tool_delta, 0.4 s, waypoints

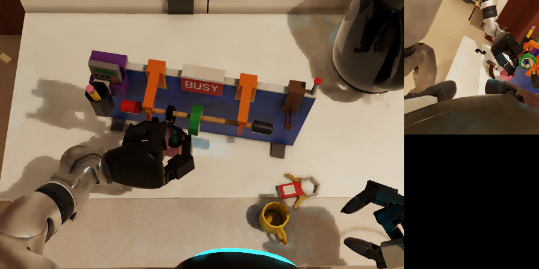R 216 683 165, -95 32 2, -13 -43 89, 34, tips -30 63 127, -28 104 123, -56 44 54. L -32 763 335, 44 29 85, 89 -2 -46, 50, tips 8 55 132, 6 115 136, 43 41 59. Camera 871, 2 92 40, 100 -2 0

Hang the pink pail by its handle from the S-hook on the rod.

R501499500499500500497t500500500i500500500 L500504489504492492491t500500500i500501500m500500500
